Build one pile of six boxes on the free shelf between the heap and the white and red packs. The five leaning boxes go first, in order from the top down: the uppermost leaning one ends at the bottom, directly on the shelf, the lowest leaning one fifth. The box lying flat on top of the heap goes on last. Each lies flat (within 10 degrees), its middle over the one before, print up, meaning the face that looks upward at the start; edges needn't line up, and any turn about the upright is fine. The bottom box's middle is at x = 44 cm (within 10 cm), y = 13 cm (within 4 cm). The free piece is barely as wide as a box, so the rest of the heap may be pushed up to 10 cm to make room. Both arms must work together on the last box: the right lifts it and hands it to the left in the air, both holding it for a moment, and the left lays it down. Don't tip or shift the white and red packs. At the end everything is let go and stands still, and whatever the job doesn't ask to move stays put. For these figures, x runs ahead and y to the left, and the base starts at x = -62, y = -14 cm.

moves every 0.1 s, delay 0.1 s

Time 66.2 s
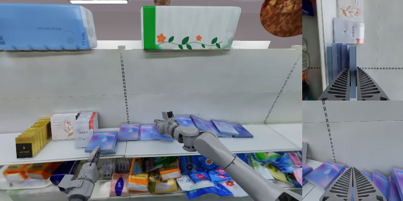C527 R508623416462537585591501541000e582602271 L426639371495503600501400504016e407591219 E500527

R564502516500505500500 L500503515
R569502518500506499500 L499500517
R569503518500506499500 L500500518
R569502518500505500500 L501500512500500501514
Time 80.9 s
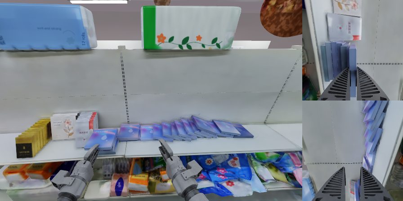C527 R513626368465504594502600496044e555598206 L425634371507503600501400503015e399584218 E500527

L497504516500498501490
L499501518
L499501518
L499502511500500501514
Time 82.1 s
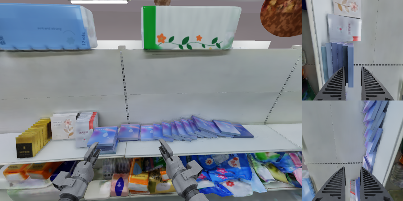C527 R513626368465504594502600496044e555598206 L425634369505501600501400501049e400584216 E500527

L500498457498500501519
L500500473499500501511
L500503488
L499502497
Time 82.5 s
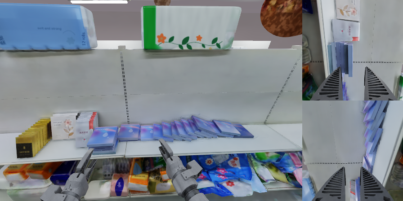C527 R513626368465504594502600496044e555598206 L425633356506502600500400502068e400578207 E500527

L499502498
L499502499
L499502499
L499502499
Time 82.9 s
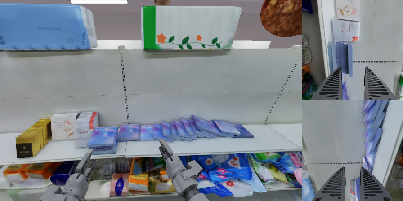C527 R513626368465504594502600496044e555598206 L425633356506502600501400502068e400578207 E500527

L499502499
hold
hold
hold
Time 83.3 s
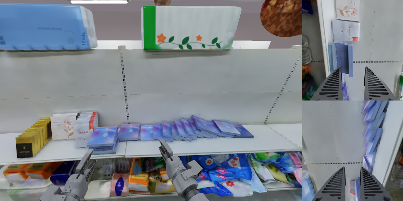C527 R513626368465504594502600496044e555598206 L425633356506502600501400502068e400578207 E500527

hold
hold
hold
hold
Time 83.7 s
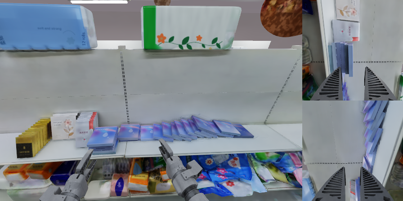C527 R513626368465504594502600496044e555598206 L425633356505502600501400502068e400578207 E500527

hold
hold
hold
hold
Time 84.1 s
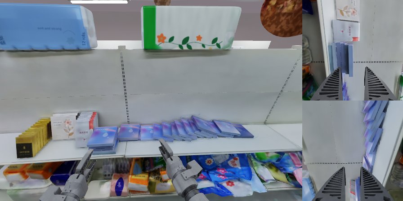C527 R513626368465504594502600496044e555598206 L425633356505502600501400502068e400578207 E500527

done
